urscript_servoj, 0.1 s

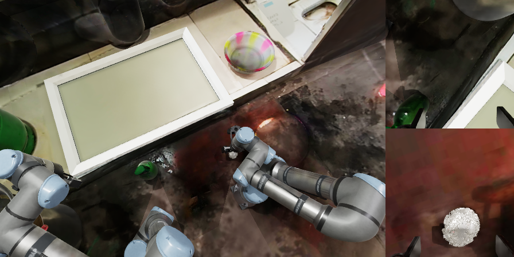R joints -66 -55 -154 -61 90 43, 238 -345 63, 0 0 -100, -32 -95 0, 88. L joints -57 -74 -90 -105 90 -96, 378 389 418, 0 0 -100, 78 63 0, 83. Camera 73 1 1263, 31 -15 -94, -44 -90 0
servoj([-1.1494, -0.9633, -2.6850, -1.0637, 1.5717, 0.7463]) # right
rq_move(0) # right
servoj([-1.0032, -1.2954, -1.5758, -1.8403, 1.5671, -1.6839]) # left
rq_move(12) # left

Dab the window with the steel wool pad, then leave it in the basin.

servoj([-1.1551, -0.9655, -2.6965, -1.0504, 1.5717, 0.7560]) # right
